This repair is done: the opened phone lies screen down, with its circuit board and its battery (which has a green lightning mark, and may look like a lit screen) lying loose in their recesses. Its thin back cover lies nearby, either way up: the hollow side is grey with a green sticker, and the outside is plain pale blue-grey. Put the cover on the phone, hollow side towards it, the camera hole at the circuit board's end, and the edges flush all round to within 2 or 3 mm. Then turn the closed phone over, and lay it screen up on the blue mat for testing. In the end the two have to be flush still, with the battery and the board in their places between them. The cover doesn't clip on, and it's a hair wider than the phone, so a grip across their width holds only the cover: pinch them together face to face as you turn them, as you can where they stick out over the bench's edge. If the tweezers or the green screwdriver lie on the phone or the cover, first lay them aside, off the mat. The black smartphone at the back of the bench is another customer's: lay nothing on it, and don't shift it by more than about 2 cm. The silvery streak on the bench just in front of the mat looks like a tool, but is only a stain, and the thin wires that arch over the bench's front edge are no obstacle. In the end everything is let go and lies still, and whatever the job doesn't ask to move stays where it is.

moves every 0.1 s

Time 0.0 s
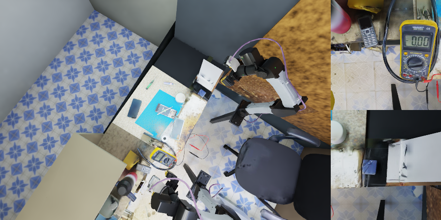C580 R589707339457587524550501587093 L497709190462590522556503583093

R488507494500495500500
R476514489500491500500
R466520485500487500500
R461521485501486501500
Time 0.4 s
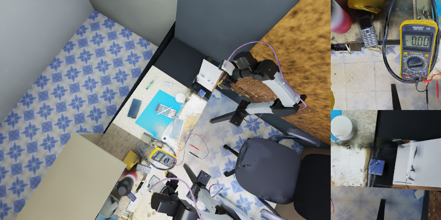C580 R583711335456588518541502591093 L497709190462590522556503583093

R459521488501487502500
R458520488501487502500
R457519488501486503500
R456519487501485503500
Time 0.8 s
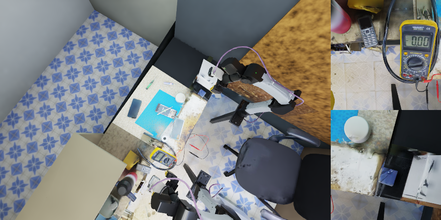C580 R572718330454588512528502596093 L497709190462590522556503583093

R457520485501485503500
R456520484501484503500
R456521483501484503500
R457521483500484503500
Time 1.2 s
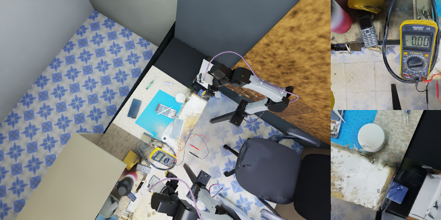C580 R560724325453588506514501599093 L497709190462590522556503583093

R457521482500483503500
R457521481500483503500
R457521481500483503500
R456519480500482503500
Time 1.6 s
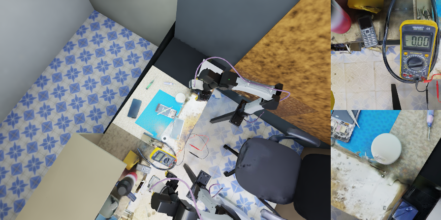C580 R548733320454589498499501600093 L497709190462590522556503583093

R455517480500482504500
R454512481500482505500
R453510480500482506500
R453510480500482506500
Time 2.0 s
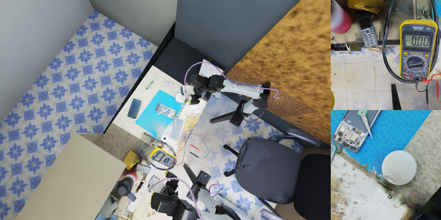C580 R537740315455589491483502599093 L497709190462590522556503583093

R454512479499482505500
R455514479499482504500
R456515478499482504500
R459515478499483504500
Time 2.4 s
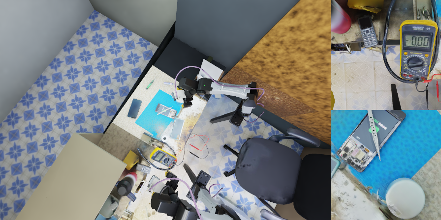C580 R524746310456588484469502595093 L497709190462590522556503583093

R470510482499486504500
R474508484499488503500
R477506486499489503500
R477506486498489503500
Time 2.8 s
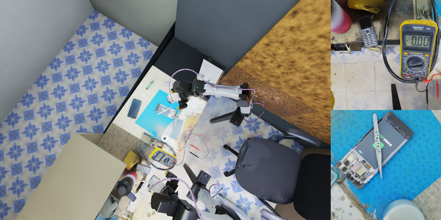C580 R516749307455587480460500592093 L497709190462590522556503583093

R482509485498490501500
R486509486498491500500
R488508487498492500500
R493505489498494499500
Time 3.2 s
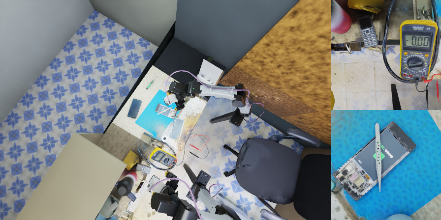C580 R512751305455586478455499589093 L497709190462590522556503583093

R495507489498495499500
R496509489497496498500
R496511489497496498500
R494513489497496498500
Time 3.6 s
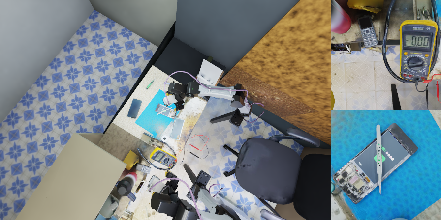C580 R511753305456587477454500589093 L497709190462590522556503583093

R495510490498497499500
R496506491498497500500
R496502491498497500500
R496502492498497500500
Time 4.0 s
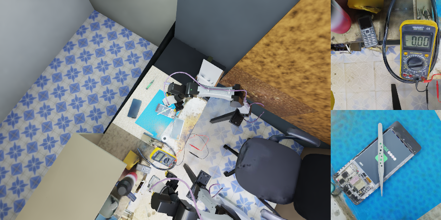C580 R510754304457587477453500588093 L497709190462590522556503583093

R496502493498497500500
R496502493498497500500
R497503492498497500500
R497503492498497500500
R497503492498497500500
R490516489498497500478
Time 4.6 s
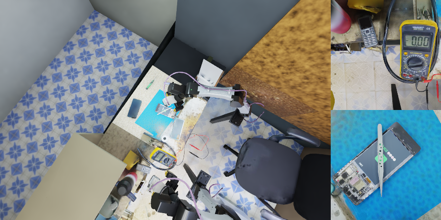C580 R510754304456587477453500588088 L497709190462590522556503583093

R483529485498498500478
R483530485498498500489
R480536484498499500478
R479536485498500501479
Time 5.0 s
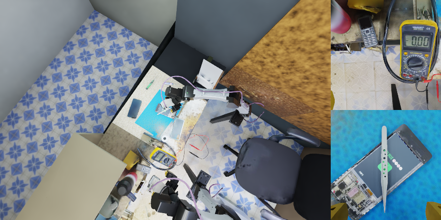C580 R507763300457587476451501587056 L497709190462590522556503583093

R481529488498501501489
R483530490499501501490
R485527491499501501490
R485525492500501502495
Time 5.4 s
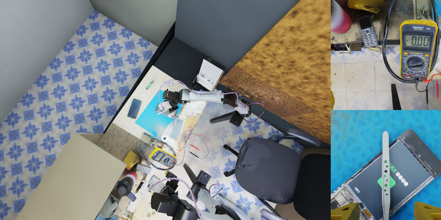C580 R503770298457587475452501588042 L497709190462590522556503583093

R487525493
R489523494
R492522495
R494520495
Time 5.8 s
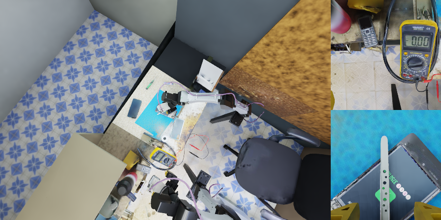C580 R500775297456586475452501588042 L497709190462590522556503583093

R495515496
R496516496
R496518495
R497521495
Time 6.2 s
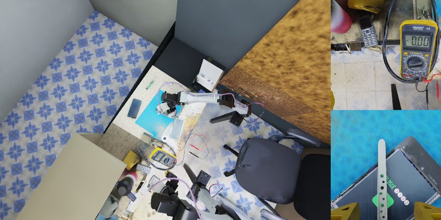C580 R499776297455586475452500588042 L497709190462590522556503583093

R497522495
R498519495
R499516496
R499513496
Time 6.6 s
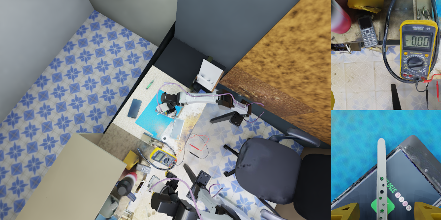C580 R499778297455586475452500588042 L497709190462590522556503583093

R499513496
R500513496
R500513496
R500513496
R500513496
R500513496
R500513496
R500511496
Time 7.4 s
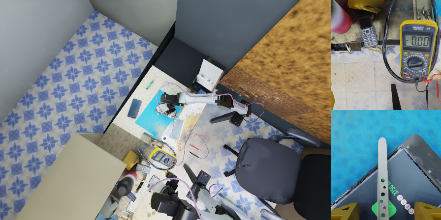C580 R499780296456586475452501588042 L497709190462590522556503583093

R500507497
R500503499
R500503499
R501503500
R501503500
R501503500
R501503500
R501503500
R501503500
R501503500
R501503500
R501503500
R501503500
R501503500
R501503500
R501502500
R501502500
R501502500
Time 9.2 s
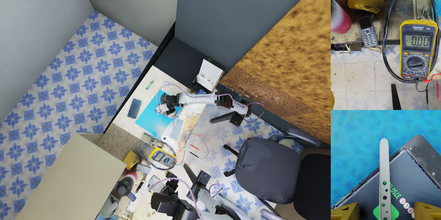C580 R498781296455586475452501588042 L497709190462590522556503583093

R501502500500500499460
R501502500500500499460
R502502500500500498480
R503503501500500498493
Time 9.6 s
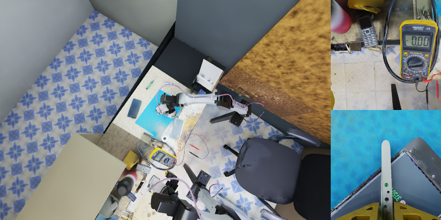C580 R498781296455586475452500588008 L497709190462590522556503583093

R503502501500500498493
R503503501500500498493
R501493501500500500493
R500484501500500502493
R498474502500500504493
R497465502500500506493
R496456515500508505493
R496446528500516504493
R495446541500523504493
R495446548500527505493
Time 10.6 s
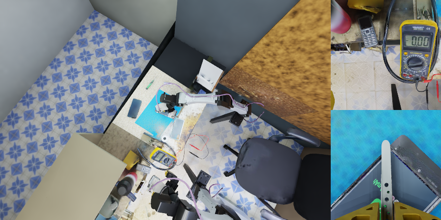C580 R497779299454587480463501593007 L497709190462590522556503583093

R496452557500529505493
R497455561500530505493
R495455547501523506493
R495459546501522506493
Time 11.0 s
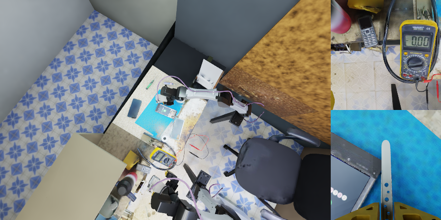C580 R497776314451587493487501599007 L497709190462590522556503583093

R497465546501523504493
R498469538500519504493
R500477544500522503493
R505490547500524500493
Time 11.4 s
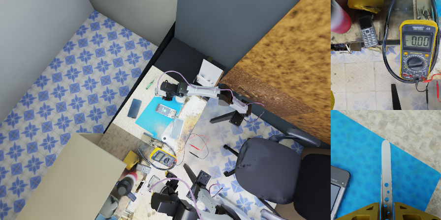C580 R496771323448586502505501600007 L497709190462590522556503583093

R509501547499527499493
R512506544500527499493
R512504536500522500493
R512505528500519501493
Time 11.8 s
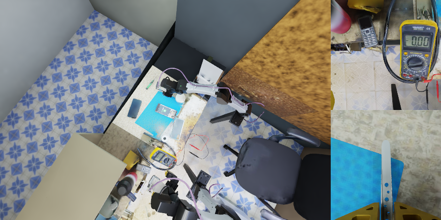C580 R499776333453587512527501596007 L497709190462590522556503583093

R510506523501517501493
R509505521501515502493
R505499520502513503493
R504498520502511504493
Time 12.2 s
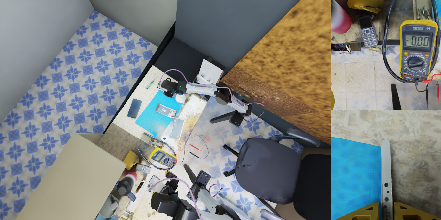C580 R501782335456588517537501593007 L497709190462590522556503583093

R502493518502509504493
R503495517502507503493
R505497516501506502493
R506497515501505501493
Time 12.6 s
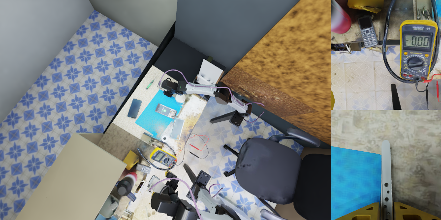C580 R501782336454587519541501591007 L497709190462590522556503583093

R507499514501504501493
R507502513501504500493
R507502512501503500493
R508501511
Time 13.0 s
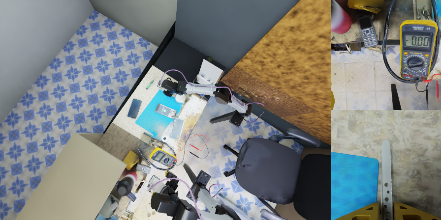C580 R500783337453586520542501591007 L497709190462590522556503583093

R508500510
R509500509500502498493
R509500509500502498493
R509500509500502498493
R509500509500502498493
R509500509500502498493
R509500509500502498493
R509500508
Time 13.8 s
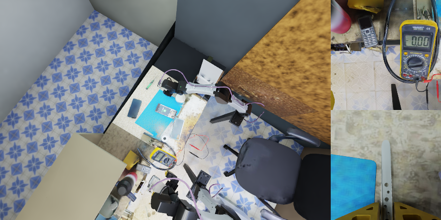C580 R500783338453586521542501591007 L497709190462590522556503583093

R509501507
R508501505
R508500504
R508500504
R508499504
R508497504
R508497504
R508496504
R508496504500501498518
R508495504500502498518
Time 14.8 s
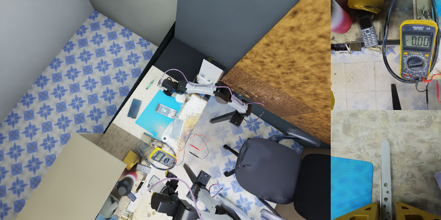C580 R500783339453585521543501590017 L497709190462590522556503583093

R508496504499501498514
R507495500
R506495499
R506495499
R505488500500500499500 L505508512501507500500
R503480500500500501500 L510516524502514500500
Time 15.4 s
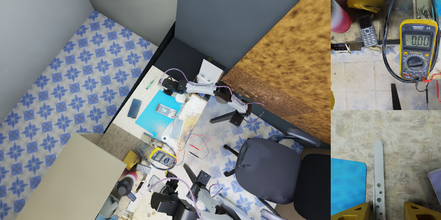C580 R501783339453585522543501590024 L497711191464591522557503582093

R503477500 L511517527502515501500
R503468499501500503500 L513514533504519503500
R502459498501500504500 L512511536506520505500
R501455498501500505500 L511508533506519505500
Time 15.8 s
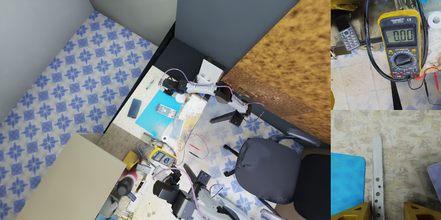C580 R502783339454586521543500590024 L502719199471592527570502571093

R501444490502499506500 L511509534507519505500
R503434482502499507500 L510509534507519505500
R504426475502498508500 L512510535507520504500
R503429467503498509518 L512510536507521504500
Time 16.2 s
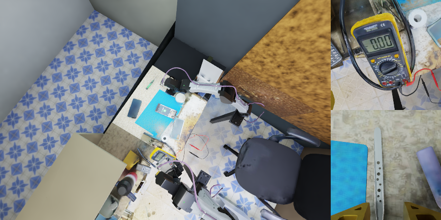C580 R506775337455587521544501590028 L505724207475591534581501558093

R503439456503497508518 L512510537507521504500
R505451450502497507510 L513512537507521503500
R506459449502498507517 L513513538507521503500
R506461453502499507516 L512515538507521502500
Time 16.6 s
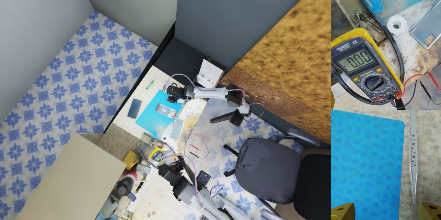C580 R510770322455587520540500592053 L509729216480589541591501542093

R504458456503499509508 L512517538506521502500
R501455456503500511516 L512518538506521501500
R502455455503500511516 L513518538506521501500
R500455455502500512509 L513518538506521501500
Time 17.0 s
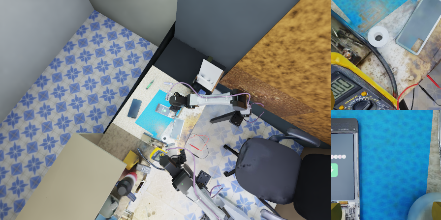C580 R515768308456588520537498593072 L512736225488588546597500525093

R500456455502500512517 L513518536506521501500
R501458456502500512517 L513518534506522501500
R502458456501500512509 L513518532506522500500
R499462466501500511500 L514525532506523500500
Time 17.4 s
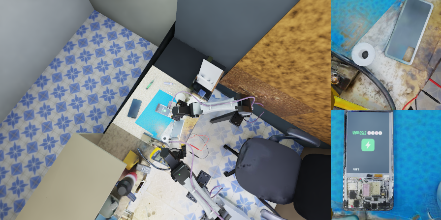C580 R518765294454587520535497594089 L515742234496587549600500507093

R494465477501501511500 L515530530506523500500
R492469488501502510500 L515531527506522500500
R491471494500502510500 L512527524507520500500
R491472495500501510500 L509521521507518500500
